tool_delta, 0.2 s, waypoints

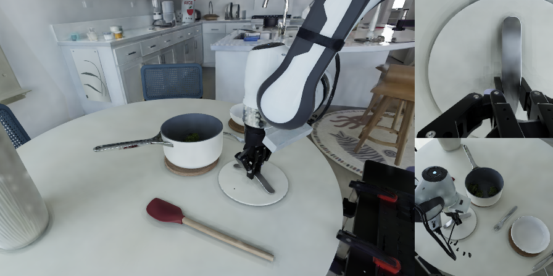R 126 414 491, 0 100 0, -81 0 -58, 22. Camera 445, -1 51 86, 100 2 0

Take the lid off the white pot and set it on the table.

R505498498500500500478
